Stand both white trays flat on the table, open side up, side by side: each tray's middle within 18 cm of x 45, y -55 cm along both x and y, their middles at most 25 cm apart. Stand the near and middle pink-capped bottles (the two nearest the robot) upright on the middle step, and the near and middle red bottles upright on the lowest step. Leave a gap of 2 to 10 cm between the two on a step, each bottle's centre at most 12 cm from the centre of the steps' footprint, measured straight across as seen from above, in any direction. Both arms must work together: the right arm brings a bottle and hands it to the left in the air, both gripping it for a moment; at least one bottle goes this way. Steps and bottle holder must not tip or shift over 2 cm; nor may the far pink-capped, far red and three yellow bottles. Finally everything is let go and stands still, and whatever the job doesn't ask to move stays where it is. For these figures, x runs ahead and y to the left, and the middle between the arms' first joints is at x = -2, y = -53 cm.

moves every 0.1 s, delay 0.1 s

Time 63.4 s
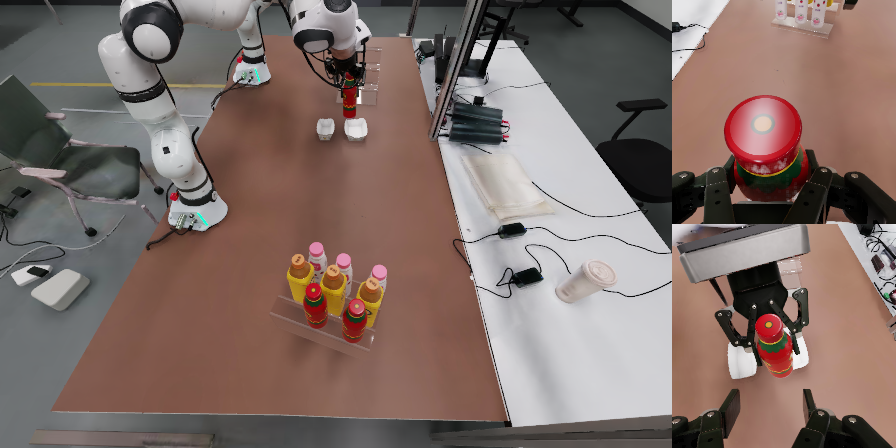C554 R512642520512583554597502476062e394568443 L517668540505569428400501494058e452603684

R509506464497516499500 L501500546502491502490
R510506461497518499500 L505498549502489502490
R508505465496514498500 L503499542502490503490
R507504464496515498500 L504499545502489503490
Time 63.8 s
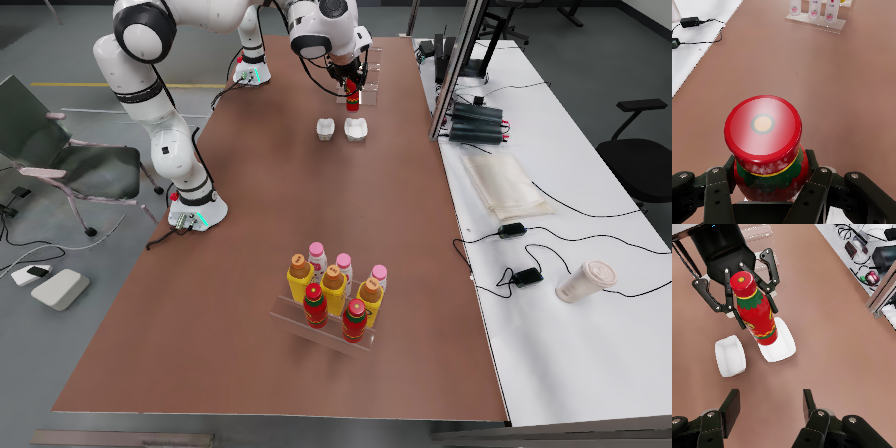C554 R515644512518584552592503462062e392568441 L521668551511569429401503488058e450598692

R507504464497516498500 L505499546502488503490
R508504461497517498500 L507499549501486503490
R506504466497514498500 L504500542502488504490
R505504465497514499500 L505500544502488504490
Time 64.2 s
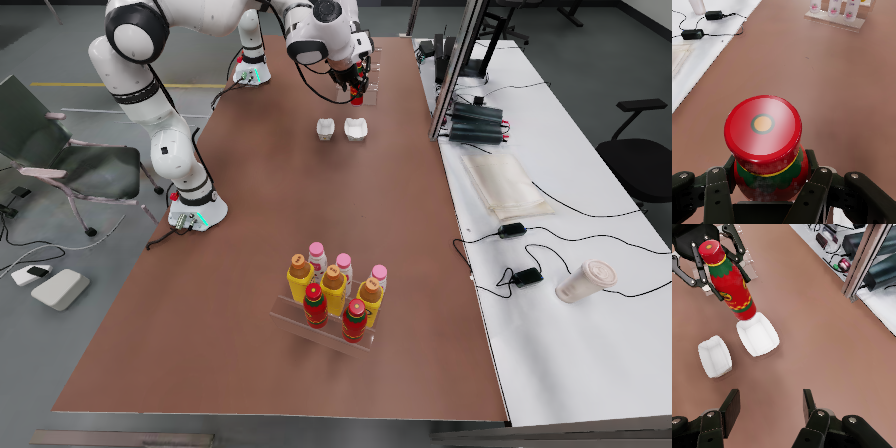C554 R518644505525584549587503450062e389567439 L525667560516569429402503480058e448595697

R505504464497516499500 L506499546502487503490
R506504460497518498500 L509497549501486503490
R505503466497514498500 L505499543502488503490
R503503466497514498500 L506499545502488503490
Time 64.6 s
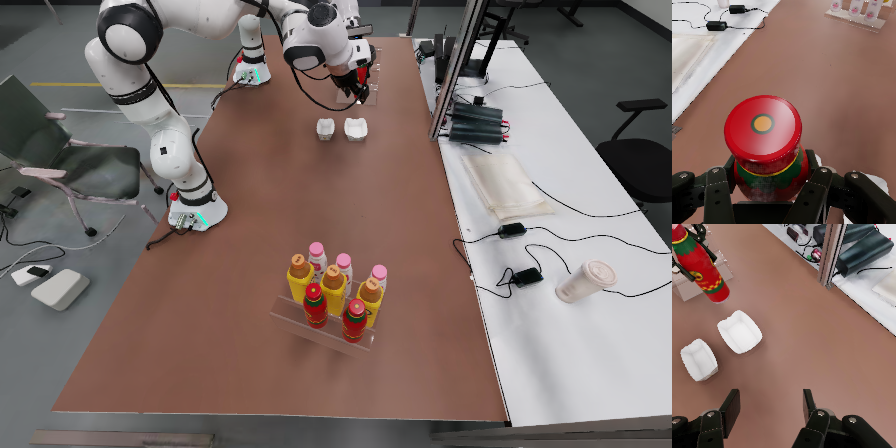C554 R520646495532584543577503437062e387567438 L531666573523569431405502470058e444591703

R503503464497515498500 L507499545502487503490
R504503461497517498500 L509498548501485503490
R503503467497514498500 L506499542501487503490
R502502466497515499500 L506500544502487503490
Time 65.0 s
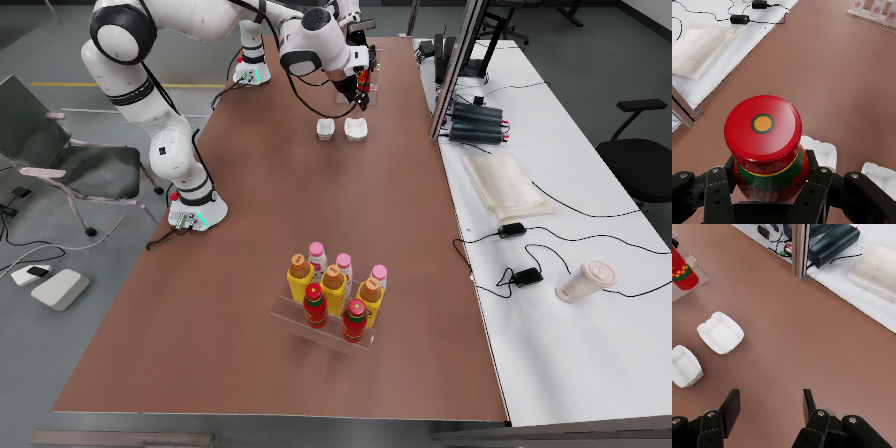C554 R522647486538584538567503426062e385566437 L536666584529569434408502461058e441588707

R502502464497516499500 L507501546502487503490
R503503461497518498500 L510501549501486503490
R502502469497514498500 L506501540501489502490
R500503467498515498500 L506503541501489502490
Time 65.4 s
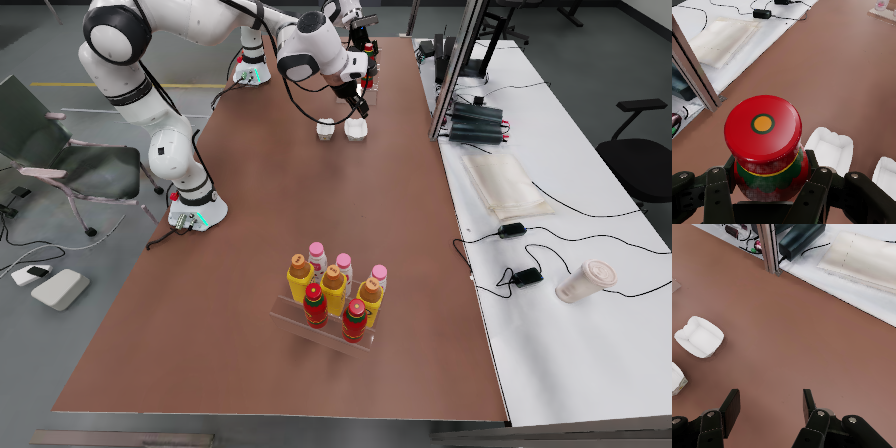C554 R523648477542585531555503417062e383566436 L541665596535569437412501453058e438586710

R500502465498516498500 L507504542501489503490
R500502463497517498500 L507505543501489503490
R499503459497519498500 L509506547501488503490
R498503457497521498500 L510508550501489502490
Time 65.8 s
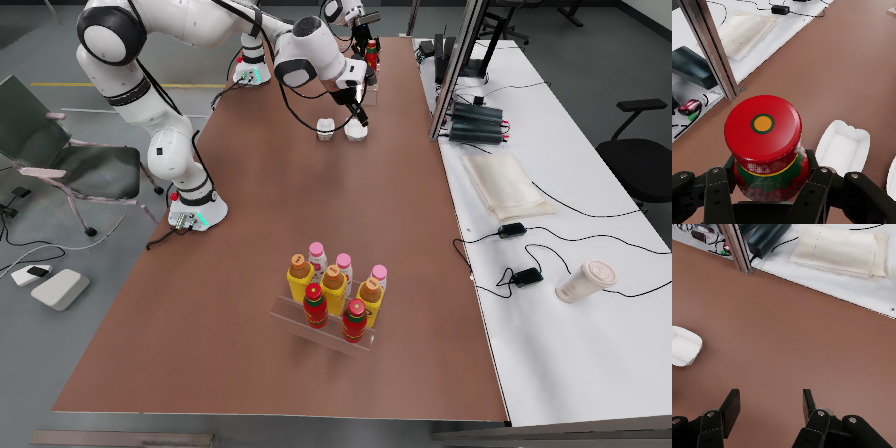C554 R524649469546585525543503410062e381566435 L544666605538569439415501448058e436585713

R498503463498518498500 L507508543501490502490
R497503460498520498500 L507510543501491502490
R496503456498522497500 L508512544501492502490
R496502464497518497500 L505511535501493502490
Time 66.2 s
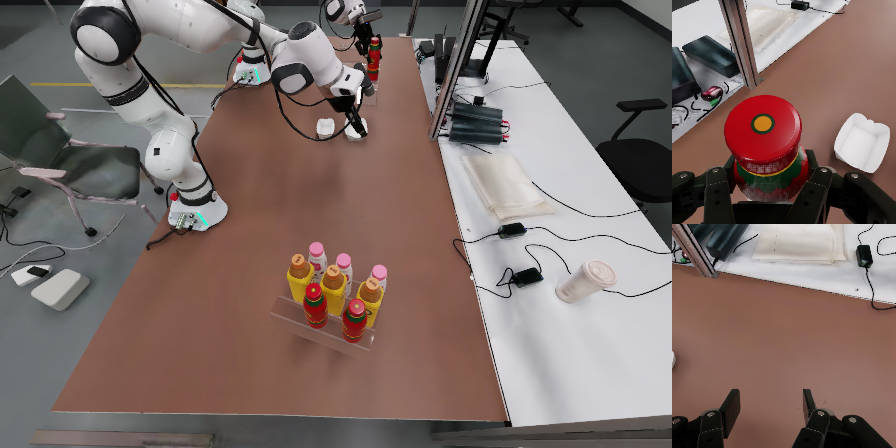C554 R524651456549586513522503402062e379566435 L549668618542570442419501441058e434585718

R494503462497519497500 L506513537501494501490
R493503459497520498500 L508515538501495501490
R495501467498517498500 L505514530501496501490
R494502463498518498500 L503511521500497501490
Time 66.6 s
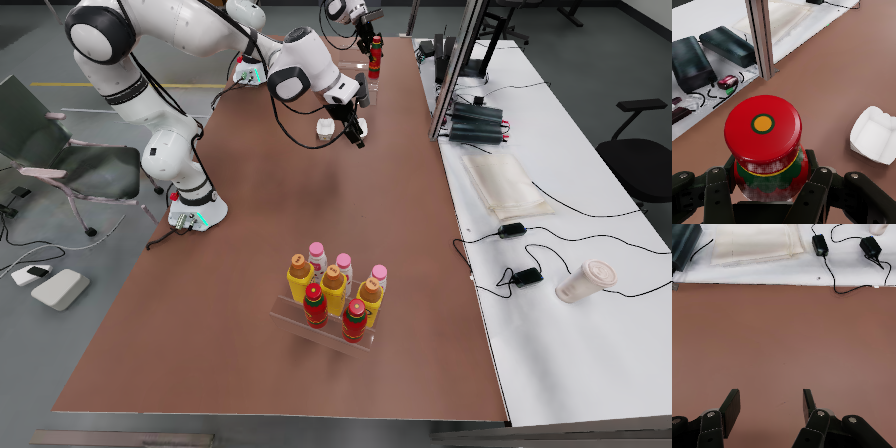C554 R523652445551586502501502400062e377566436 L552671628545571445422501437058e433585721

R493502460498520497500 L499508511
R493502467497517497500 L497506504
R491502464497518497500 L497505502
R490502461498520498500 L497505503
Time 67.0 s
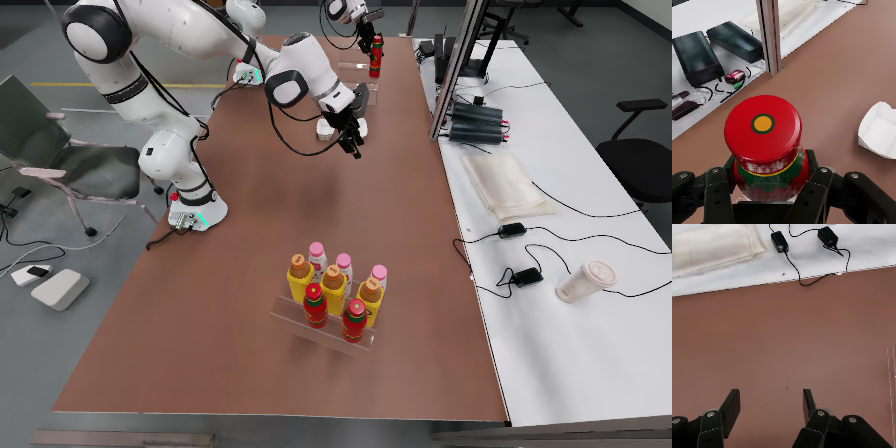C554 R522654434550586492482502402062e377566437 L553672631545571446423501436058e433585722

R491501468498516498500 L497505503
R489502464497518498500 L497505503
R487503461497520499500 L497505503
R487502468497517499500 L497505503
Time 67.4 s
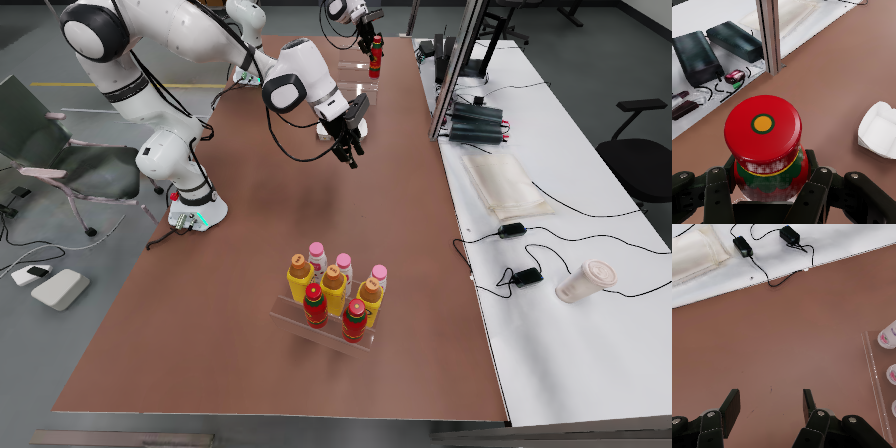C554 R520656424548586483463502407062e376566438 L553672631545571446423501436058e433585722

R485502464497518499500 L498504503
R484503461497520499500 L499503503
R485502467497517499500 L500501502
R484502465497518499500
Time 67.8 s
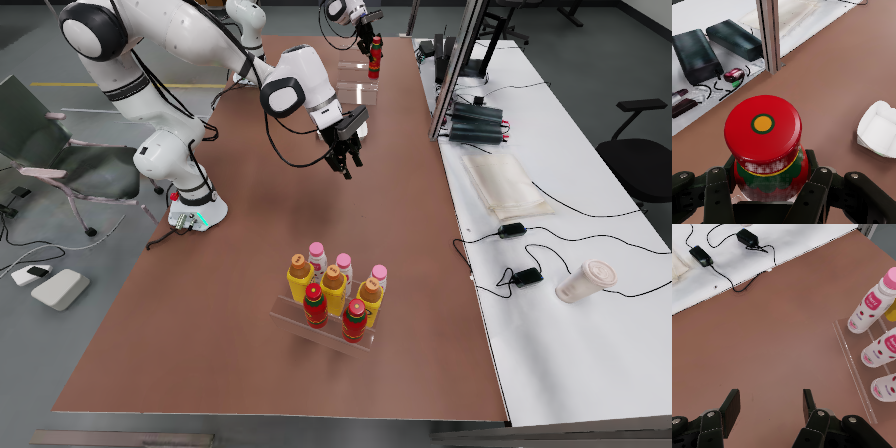C554 R517658413544586473446502416062e377566438 L553673632545571446423500436058e433585722

R482503462497520499500
R484502468497517499500
R482502465497518499500
R481503462497519500500
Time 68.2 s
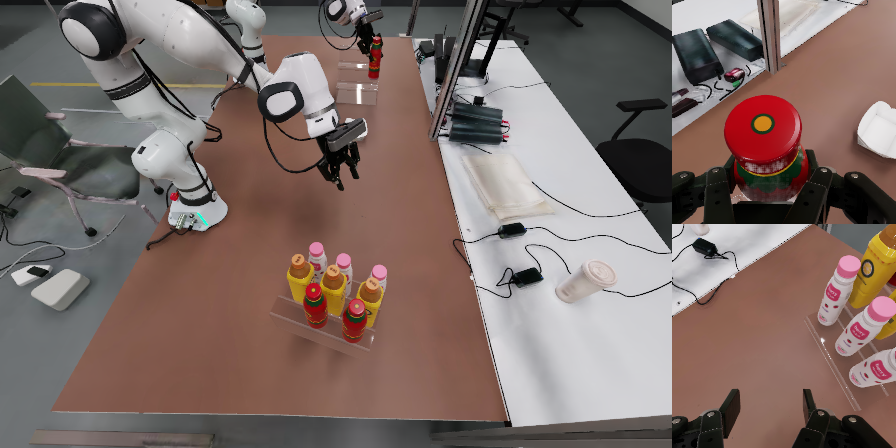C554 R512660403538586466431502428062e377566439 L553673632545571446423500436058e433585722

R483502468497516500500
R482502465497518500500
R482503463497520499500
R485502468496517499500
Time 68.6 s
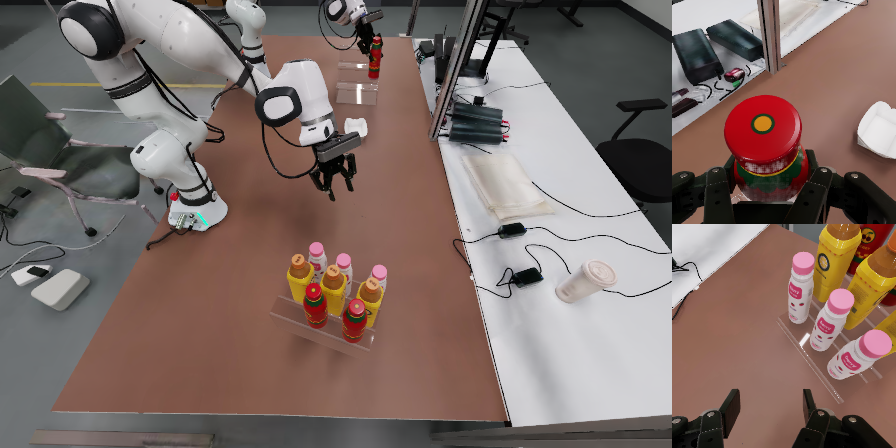C554 R507662393529587459418501443062e377566439 L553673632545571446423500436058e433585722

R484503465496517499500
R483504463497519500500
R485504468497516500500
R486505467497516500500
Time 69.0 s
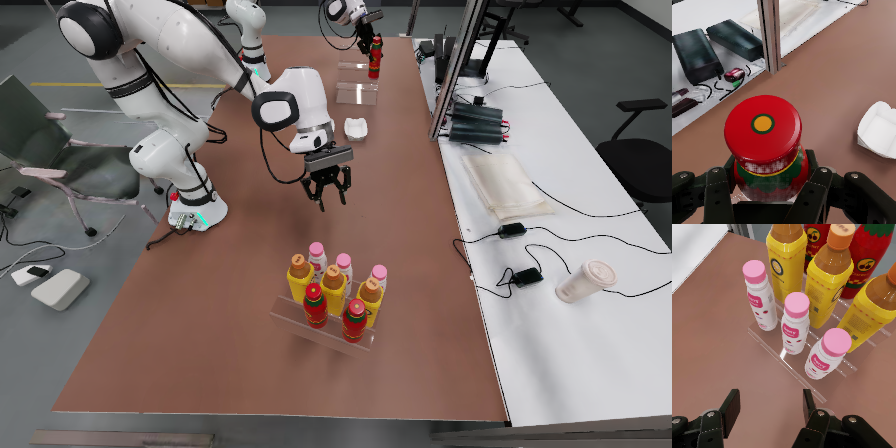C554 R500663383521586454408501460062e378566439 L553673632545571446423500436058e433585722

R488505468497516500500
R489506469497515500500
R494505475498512500500
R497504478498509500500
